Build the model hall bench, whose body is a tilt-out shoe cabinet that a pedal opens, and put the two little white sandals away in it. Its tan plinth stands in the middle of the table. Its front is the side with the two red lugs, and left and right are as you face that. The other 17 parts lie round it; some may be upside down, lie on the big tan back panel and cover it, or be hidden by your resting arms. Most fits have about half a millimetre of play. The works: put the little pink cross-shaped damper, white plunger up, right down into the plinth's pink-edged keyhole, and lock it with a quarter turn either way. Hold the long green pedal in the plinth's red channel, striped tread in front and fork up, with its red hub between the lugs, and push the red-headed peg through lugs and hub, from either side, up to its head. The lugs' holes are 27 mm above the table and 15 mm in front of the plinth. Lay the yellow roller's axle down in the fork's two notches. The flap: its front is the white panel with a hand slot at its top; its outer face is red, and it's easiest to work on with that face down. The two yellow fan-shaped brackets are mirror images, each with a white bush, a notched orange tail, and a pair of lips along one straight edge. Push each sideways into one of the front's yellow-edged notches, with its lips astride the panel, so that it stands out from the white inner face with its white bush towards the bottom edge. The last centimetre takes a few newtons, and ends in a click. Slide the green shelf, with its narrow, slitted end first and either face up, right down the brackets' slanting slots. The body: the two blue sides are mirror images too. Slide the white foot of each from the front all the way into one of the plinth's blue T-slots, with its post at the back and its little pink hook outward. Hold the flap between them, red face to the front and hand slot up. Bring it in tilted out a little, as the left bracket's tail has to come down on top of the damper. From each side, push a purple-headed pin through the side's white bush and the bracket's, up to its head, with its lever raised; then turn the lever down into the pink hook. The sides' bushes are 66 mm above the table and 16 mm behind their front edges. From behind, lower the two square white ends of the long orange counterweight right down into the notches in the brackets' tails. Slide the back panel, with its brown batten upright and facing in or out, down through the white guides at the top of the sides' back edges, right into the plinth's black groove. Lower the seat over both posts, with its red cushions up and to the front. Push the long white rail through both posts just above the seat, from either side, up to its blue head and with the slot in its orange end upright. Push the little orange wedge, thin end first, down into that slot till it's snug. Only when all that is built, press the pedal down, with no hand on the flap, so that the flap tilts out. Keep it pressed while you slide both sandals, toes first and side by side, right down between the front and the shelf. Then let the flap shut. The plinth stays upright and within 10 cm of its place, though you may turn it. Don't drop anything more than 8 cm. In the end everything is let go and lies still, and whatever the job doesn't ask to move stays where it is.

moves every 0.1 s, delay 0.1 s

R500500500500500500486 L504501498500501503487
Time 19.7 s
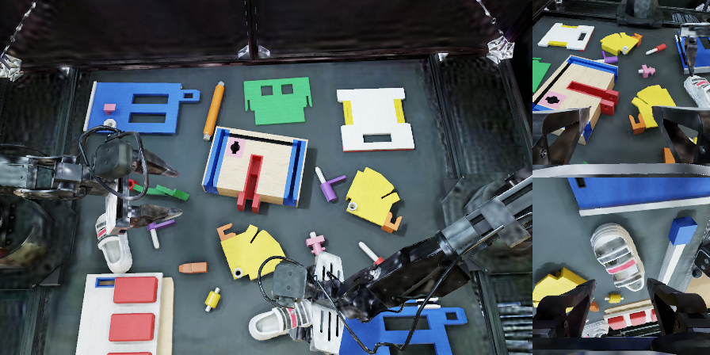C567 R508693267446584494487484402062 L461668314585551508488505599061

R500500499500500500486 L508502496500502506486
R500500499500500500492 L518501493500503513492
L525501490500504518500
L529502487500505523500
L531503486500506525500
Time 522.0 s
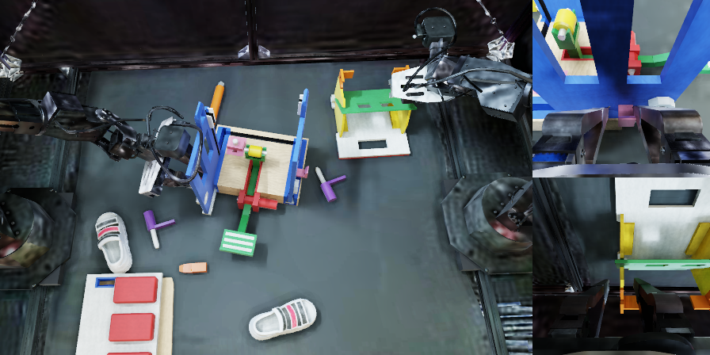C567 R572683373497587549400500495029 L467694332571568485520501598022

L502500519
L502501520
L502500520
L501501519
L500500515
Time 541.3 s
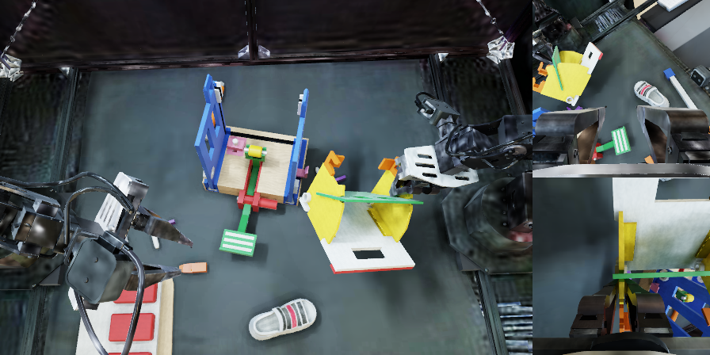C567 R552672313455589499411455491004 L473633279574567491541466585029

R467491444480494490497
R465490445481496490497
R464490446481498490497
R461489450482500490497
R459489452482501490497
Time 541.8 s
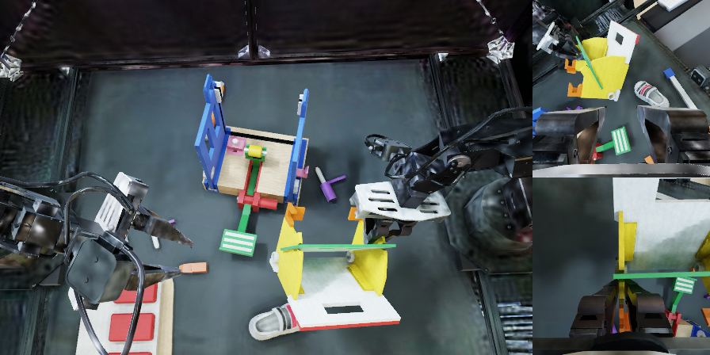C567 R539669292468591473406466496004 L473633279574567491541466585029

R454487462482505491497
R451487470481508491497
R453488491481514492497
R457489510481519492497
R467491531482523492497
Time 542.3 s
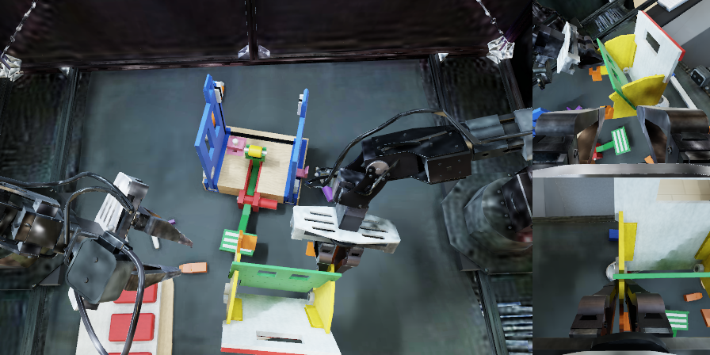C567 R520665278478585452402481511004 L473633279574567491541466585029

R477491541483524492497
R489494533487519494497
R497497522490513495497
R499497506494506498497
R500497496497502499497
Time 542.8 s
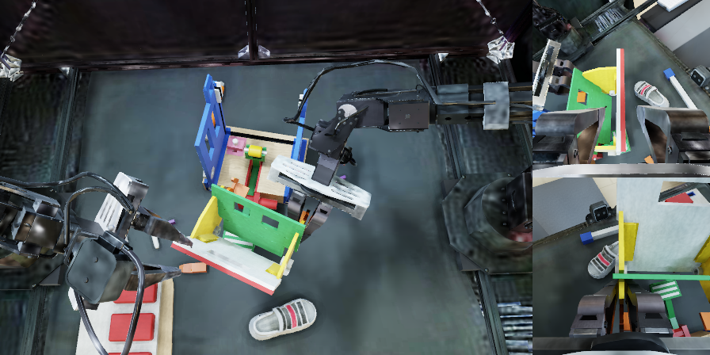C567 R510663293471577444410498544004 L473633279574567491541466585029

R501498493
R501497494
R501498494
R501498494
R501497494
R501497494
R502498494
R501498495
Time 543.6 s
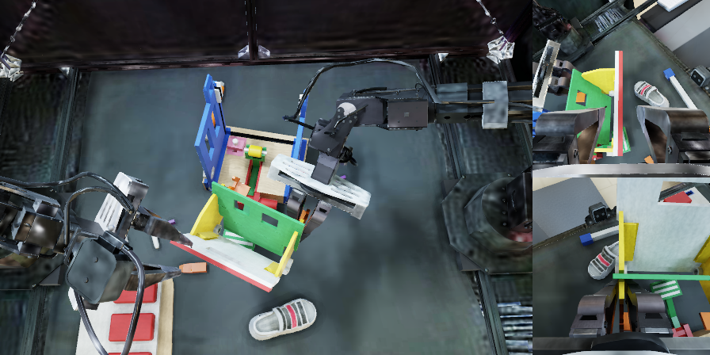C567 R509663293471577443411499545004 L473633279574567491541466585029

R501498496
R501498496
R501497496
R501497496
R501499496
R501498496
R501498497
R501498497
R501498497
R501499497
R501498497
R501498498
R501498498
R501498497
R501499498
R501498497
R501497497
R501498497 L503508502501501499500
R501498497 L506516504
R501498498 L512525504501501498500
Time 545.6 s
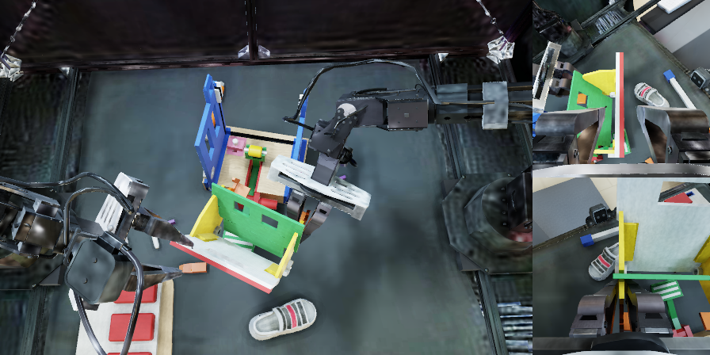C567 R509663293471577443411499545004 L473633278575566490541465584029

R501498497 L515530508501500499500
R501498497 L511524507
R501498497 L511520505500500500500
R501498497 L511519503
R501498498 L511519503
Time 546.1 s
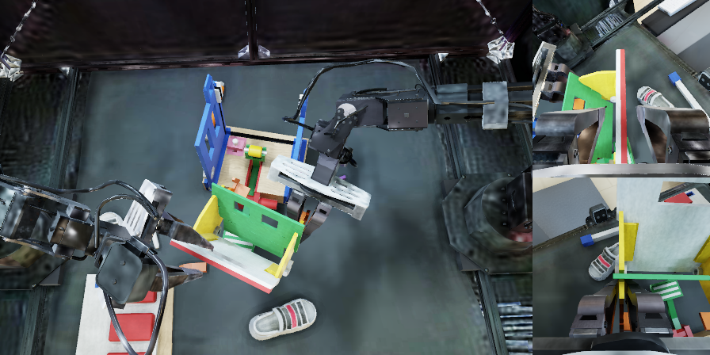C567 R509663293471577443411499545004 L479641279577563489541464584029

R501499498 L506514503
R501498498 L506510503
R501498497 L506509502500499500500
R501499497 L507506502
R501498498 L507504502
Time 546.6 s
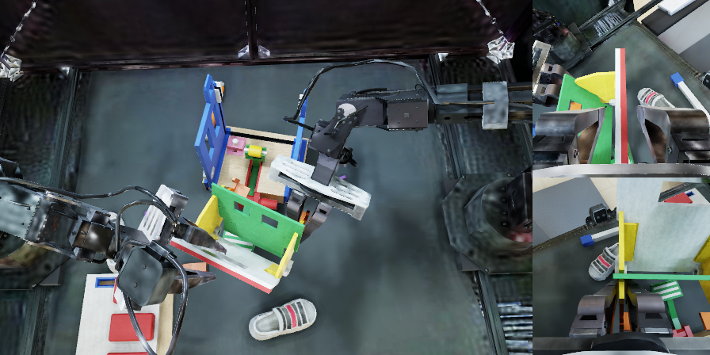C567 R509663292471577443411499545004 L482644279577563489542464583029

R501498497 L506505502
R501498498 L506503503
R501498498 L504500502
R501499497 L501496501
R501498497 L500496501
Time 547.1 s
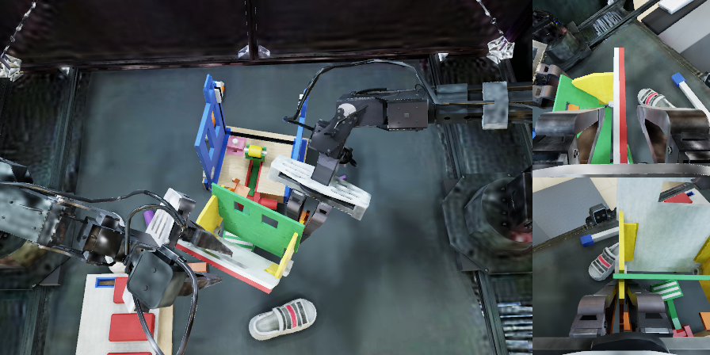C567 R509663292471577443411499545004 L484646278577563489542464583029

R501498497 L501497501
R501498497 L500498501
R501498497
R501499497
R501498497 L500498501
R501498498
R501499497 L500498500
R501498497 L500498501
R501498498
R501498497
R501498498 L500498500
R501498497
R501498497
R501498498
R501498498
R501498497
R501498497
R501498498
R501498497
R501498497
R501498498
R501498498
R501498498 L500498500
R501499498
R501498498 L499503503
R501499498 L499506504
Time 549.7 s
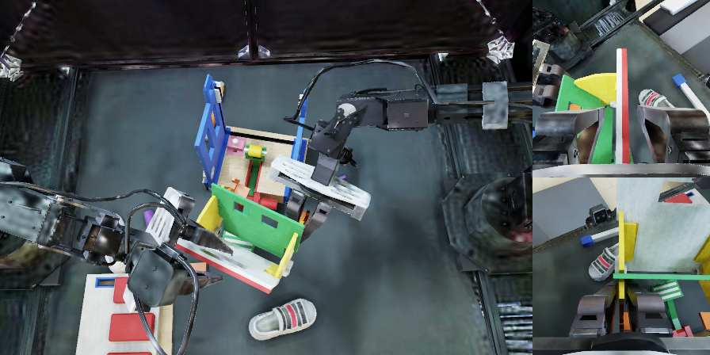C567 R509663292471577443411499545004 L484645279577563490541464584029

R501499498 L498507505
R501499498 L498511505501499502500
R501498498 L498513505501499503500
R501499498 L498506503500500502500
L499502501500500501500
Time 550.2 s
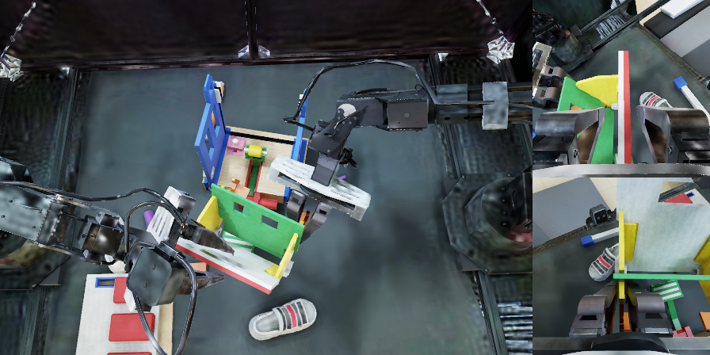C567 R509663292471577443411499545004 L485645279578562489540464584029

R501499499 L499501501
R501499499 L499503502
R501499499 L499502501
R501498499
R501499499 L499502501
L499502501
L499502500
R501499498 L500502501
R501499499
L499502501
R501499499 L499502500
R501499499
L499502500
L499502501
L499502501
R501499498 L500502501
L499502500
L500502501
L499502500
L499503500
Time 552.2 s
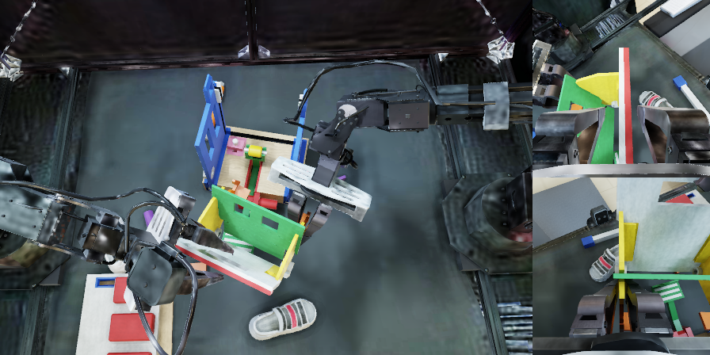C567 R510663292471576442411499545004 L485645279578562489541464584029

hold
L499502500
L499502500
L499502500
L499502500
L500501501500500500471
L499502501500500500470
L500501500500500500484
L499501500500500500490
L500502501500500500490
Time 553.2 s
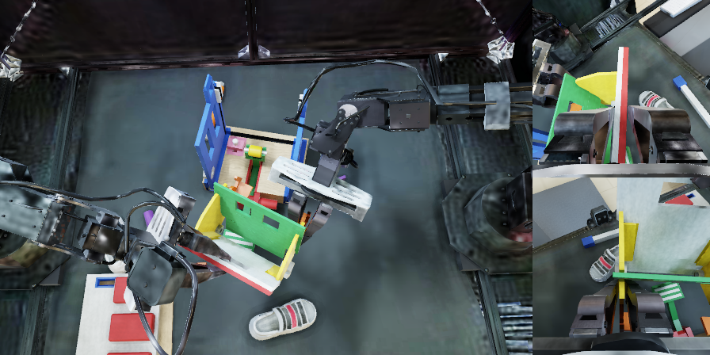C567 R510663292471576442411499545004 L485645279578562489540464584011

L500501502500500500490
L499502500
hold
hold
L499502501
hold
L499502501
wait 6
L500502501
L500502501
L499502501
hold
hold
L500502501
hold
hold
R499500502499501499497
R499499503498502498497
R499498502497502497497
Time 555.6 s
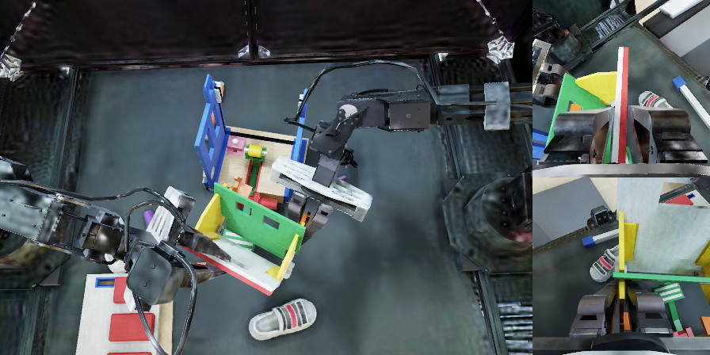C567 R510663292471576442411499545004 L485645279578562489541464584010

R498499502497502496497
R497499500498501498497
R497500499
R497500499
R498500499
